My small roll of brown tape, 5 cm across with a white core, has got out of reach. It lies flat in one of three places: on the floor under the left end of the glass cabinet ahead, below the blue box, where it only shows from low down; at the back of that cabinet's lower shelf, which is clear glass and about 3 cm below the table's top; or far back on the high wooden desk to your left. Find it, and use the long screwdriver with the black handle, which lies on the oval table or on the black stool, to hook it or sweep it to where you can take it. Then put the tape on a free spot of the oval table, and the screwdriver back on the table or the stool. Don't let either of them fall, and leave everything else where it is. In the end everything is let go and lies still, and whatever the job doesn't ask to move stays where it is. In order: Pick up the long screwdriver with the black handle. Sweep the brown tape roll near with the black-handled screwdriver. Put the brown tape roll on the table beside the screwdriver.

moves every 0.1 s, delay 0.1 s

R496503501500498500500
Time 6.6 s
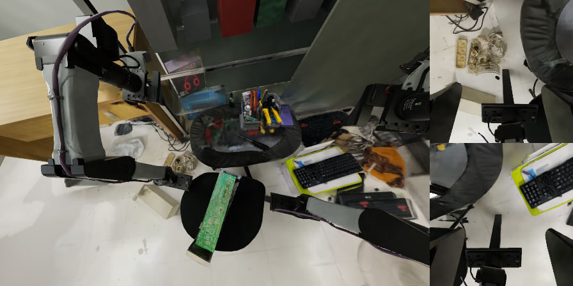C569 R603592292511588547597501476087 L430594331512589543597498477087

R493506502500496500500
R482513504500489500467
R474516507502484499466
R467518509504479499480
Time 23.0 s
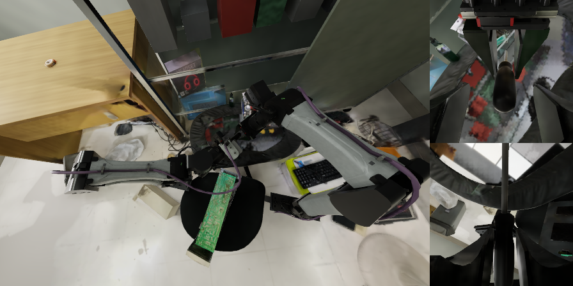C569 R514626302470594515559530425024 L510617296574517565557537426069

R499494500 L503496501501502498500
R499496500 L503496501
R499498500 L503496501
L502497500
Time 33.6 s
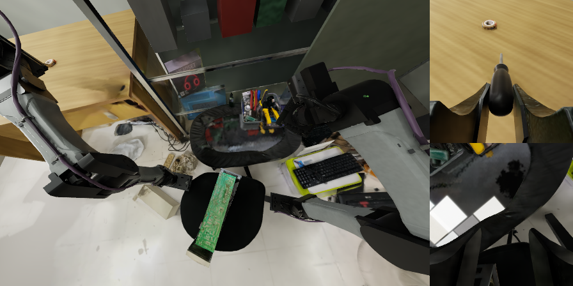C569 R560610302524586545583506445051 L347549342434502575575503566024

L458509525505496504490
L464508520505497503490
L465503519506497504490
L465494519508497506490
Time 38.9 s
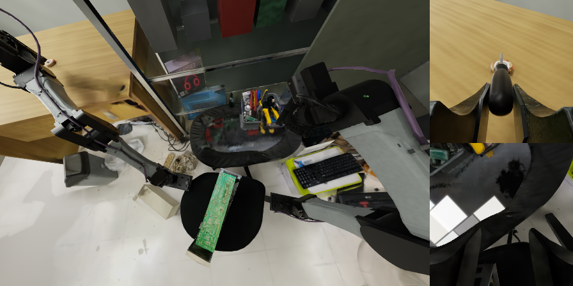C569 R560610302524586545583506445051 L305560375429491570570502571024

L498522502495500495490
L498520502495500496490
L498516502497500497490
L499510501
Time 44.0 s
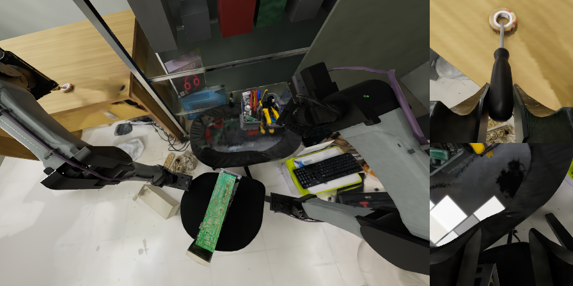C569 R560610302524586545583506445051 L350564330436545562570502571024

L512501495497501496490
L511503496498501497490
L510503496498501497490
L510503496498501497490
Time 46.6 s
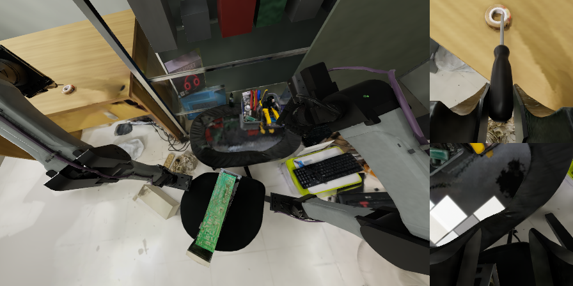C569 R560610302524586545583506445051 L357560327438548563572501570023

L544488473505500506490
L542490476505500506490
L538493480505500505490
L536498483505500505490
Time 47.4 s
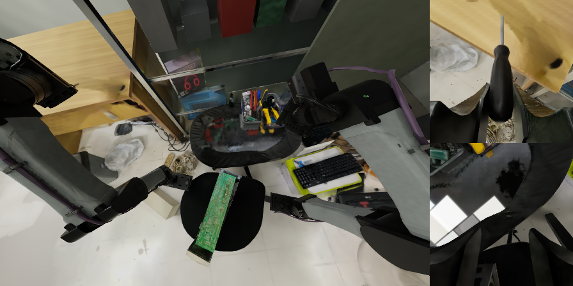C569 R560610302524586545583506445051 L384558318443541571578502562023

L530505499502504501490
L530509497500504500490
L531512498499505499490
L533514497499506500490
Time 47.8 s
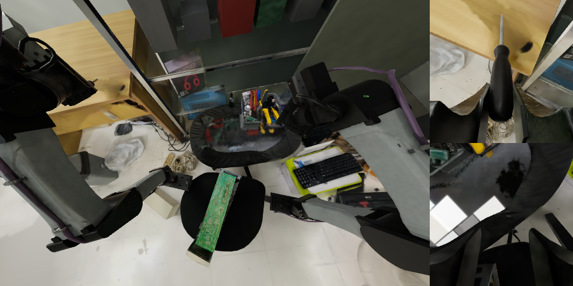C569 R560610302524586545583506445051 L400560321454540579587501550023

L532516494498506500490
L531514492499506500490
L529514492500506501490
L529517494500507501490
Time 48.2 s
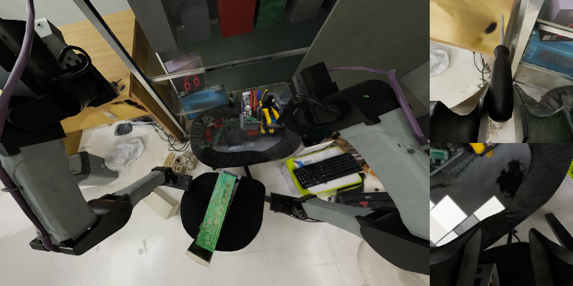C569 R560610302524586545583506445051 L415564321467542584593501536023

L528520495499507501490
L526521500500507501490
L525523503501507501490
L525522506502508501490
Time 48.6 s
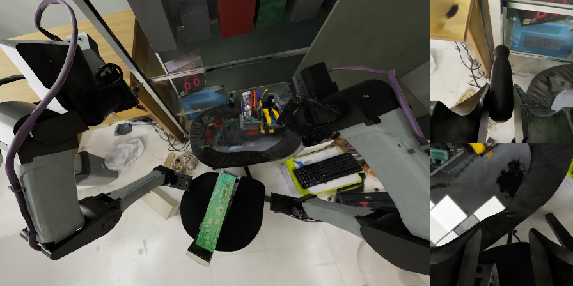C569 R560610302524586545583506445051 L427573320480547586598504521023

L526519509505509500490
L528517511507509498490
L529518512507510498490
L523511511507507497490
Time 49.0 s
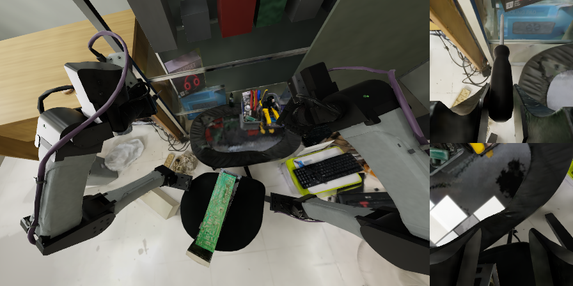C569 R560610302524586545583506445051 L436582321490549587599506508023

L524511509507508497490
L527514507507510497490
L532520504506512497490
L526514505506510497490
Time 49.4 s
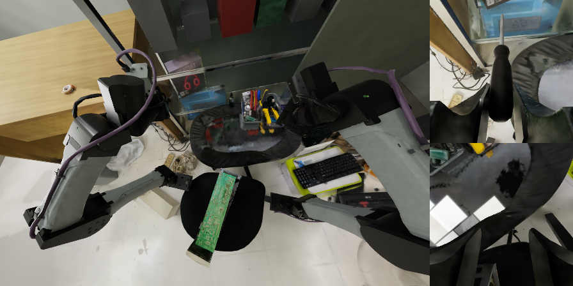C569 R560610302524586545583506445051 L446592322500548588600506496023

L527514504506511496490
L528516502506511496490
L533522499505514497490
L528516500505512497490
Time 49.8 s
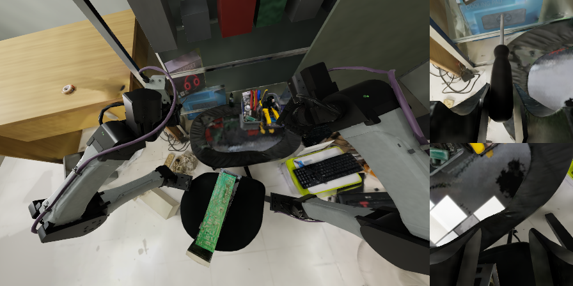C569 R560610302524586545583506445051 L455600321511549587599505485023

L527516503506511497490
L528517504506510496490
L532522503506511497490
L525514504506509497490
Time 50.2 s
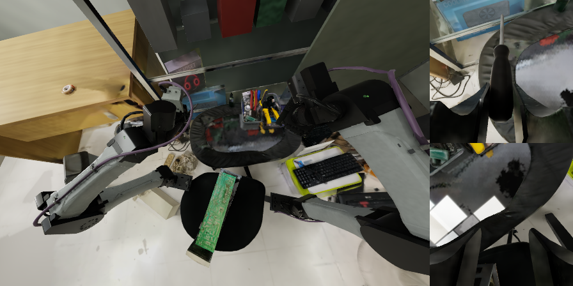C569 R560610302524586545583506445051 L463610320520549585596504474023

L525514508506509496490
L527517511506509496490
L532526512505511497490
L528519510505509498490
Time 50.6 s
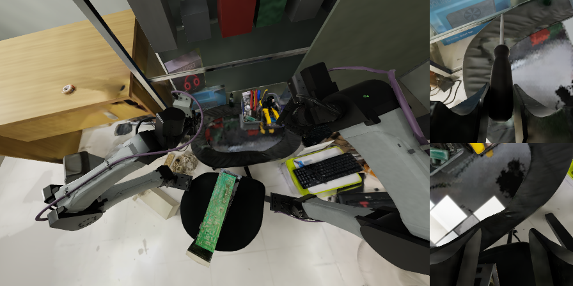C569 R560610302524586545583506445051 L469619321527549583594504467023

L529516510506510496490
L531515512507510495490
L534522512507511496490
L528517510506510497490
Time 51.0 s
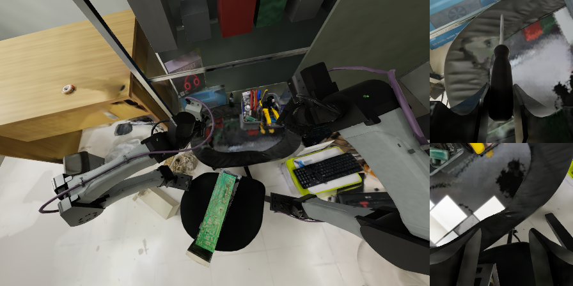C569 R560610302524586545583506445051 L476628323533549580591504460023

L529515510506510496490
L530514511507510494490
L531521511507510495490
L527527508506510496490
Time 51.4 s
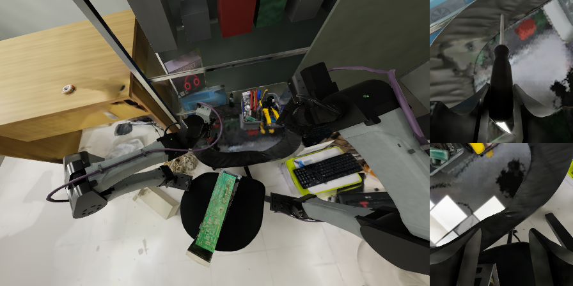C569 R560610302524586545583506445051 L483636325539549578588504453023

L524524507507509495490
L516520505508507494490
L508522500506505495490
L502524496505504496490
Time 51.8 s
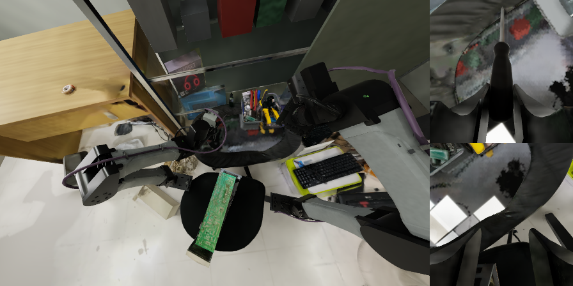C569 R560610302524586545583506445051 L488647326544547576586503449023

L499522494504504497490
L499517495504504498490
L499512496503503498490
L500511496503503499490
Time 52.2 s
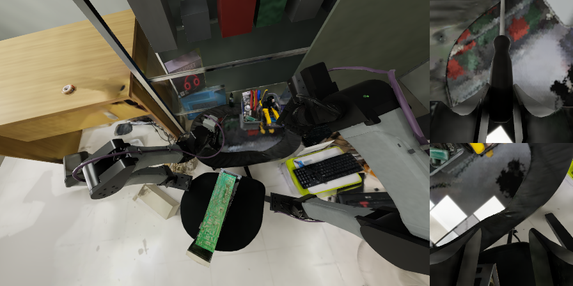C569 R560610302524586545583506445051 L487654325546545577585502448023

L499511496503503499490
L498511495502503500490
L498510495502503500490
L498510495502503500490
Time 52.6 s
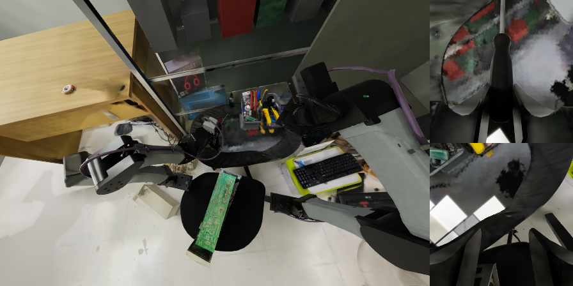C569 R560610302524586545583506445051 L487657325546544577585501448023

L498510495502503501490
L498509495502503501490
L498508496502502501490
L497506496
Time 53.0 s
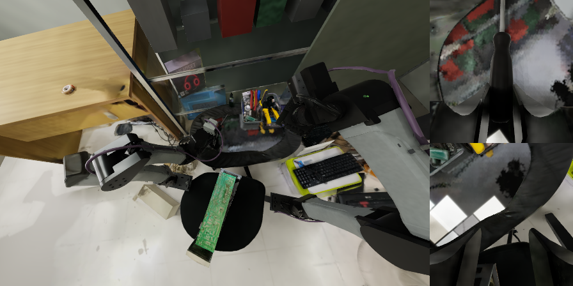C569 R560610302524586545583506445051 L487659324547544577585501447022

L497504496
L496503497
L496502497
L496502497501502501531
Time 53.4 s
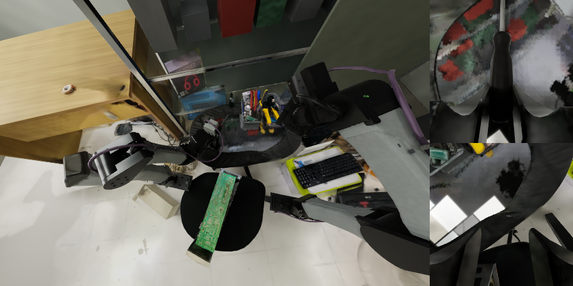C569 R560610302524586545583506445051 L487660324547544576585501447022

L496502497501502501531
L497502498501502501526
L498502499
L498502499
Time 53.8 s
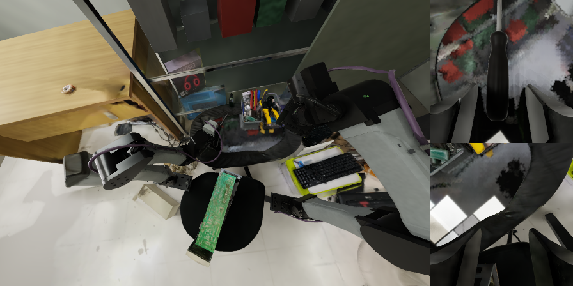C569 R560610302524586545583506445051 L487660323548543576584502446052

L498502499
L499502499
L499502499
L499502499
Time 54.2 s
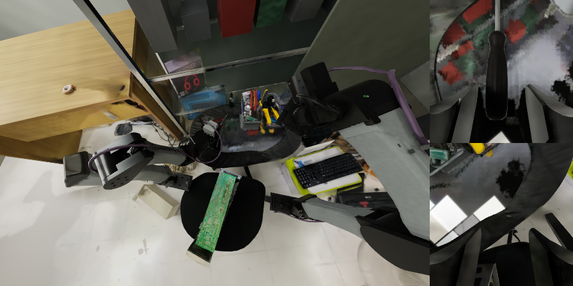C569 R560610302524586545583506445051 L487660323549543576583502445052

L499502499
L499502499
L499502499
L499502499
L499502499
hold
L499502499
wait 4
L499496499
L499491499
L498477499
L498464501
L496444508501496499526
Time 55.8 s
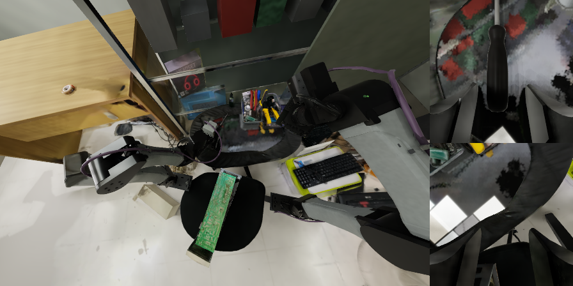C569 R560610302524586545583506445051 L485657321549545574583503444052

L493431515501495499526
L482426517500492500516
L470430515498491503500
L460437506496491505500
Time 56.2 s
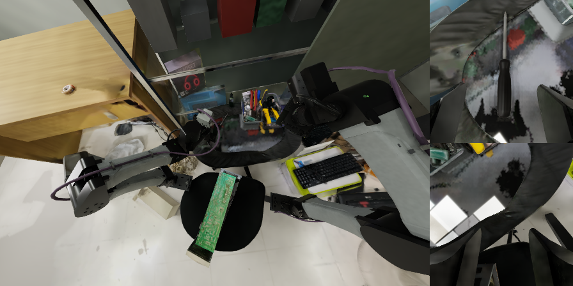C569 R560610302524586545583506445051 L484637325547541578585501448078

L456440500495491505500
L451442492495491505500
L449442487495491504500
L445443488496489503500
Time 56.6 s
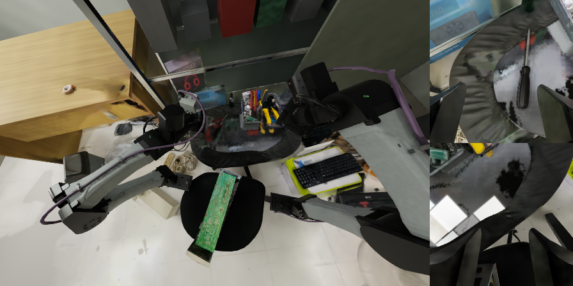C569 R560610302524586545583506445051 L469615327537545581591501458078

L443444491497486503500
L442446499497484502500
L442446504498483502500
L441447506499481502500
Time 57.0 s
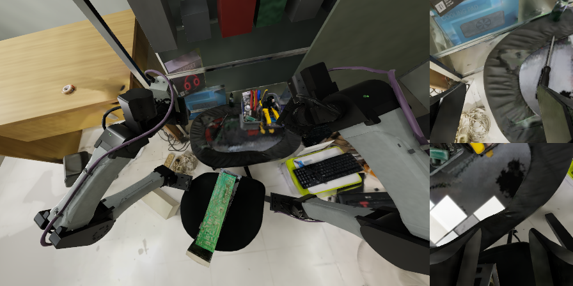C569 R560610302524586545583506445051 L453599326524547585596501472078

L442448504500481502500
L442451500499480501500
L440451496500480501500
L447458494501482501500
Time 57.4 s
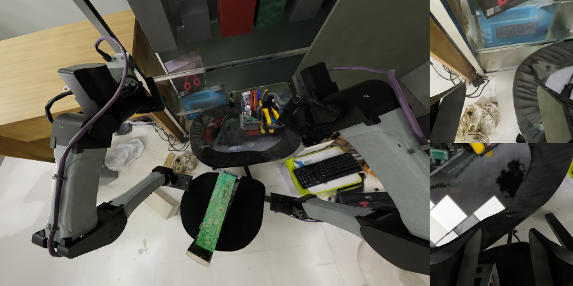C569 R560610302524586545583506445051 L430581329500548588600501500078

L454468493501485501500
L460474493500487501500
L469477496501491501500
L468478499502490501500
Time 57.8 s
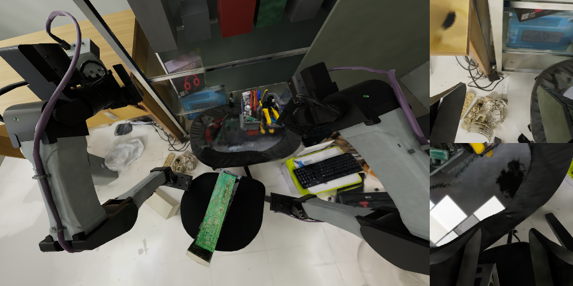C569 R560610302524586545583506445051 L414575327484550585598501517078

L464481501503489501500
L459480502504487502500
L457479504505486502500
L457479505505487503500
